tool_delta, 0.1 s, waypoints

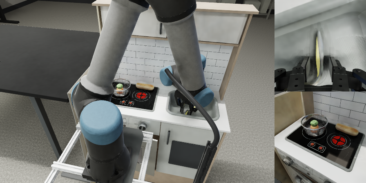R 240 667 689, 1 100 -1, -84 1 54, 30. Camera 632, 0 62 79, 100 0 0

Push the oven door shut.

R500500470500500499501
